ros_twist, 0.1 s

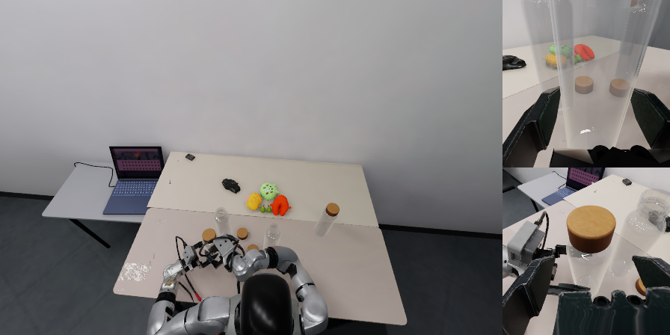R 219 179 202, 59 64 -49, 73 -68 -1, 81. L 237 211 107, 64 -77 -6, -77 -64 3, 63. Camera -86 37 1017, 64 3 -77, 6 -100 0

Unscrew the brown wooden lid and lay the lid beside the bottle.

right_twist: {linear: {x: 0.034, y: 0.025, z: 0.024}, angular: {x: -0.02, y: -0.05, z: -0.32}}
right_gripper: {position: 0.082}
left_twist: {linear: {x: -0.016, y: -0.013, z: -0.021}, angular: {x: -0.03, y: 0.02, z: -0.03}}
left_gripper: {position: 0.022}
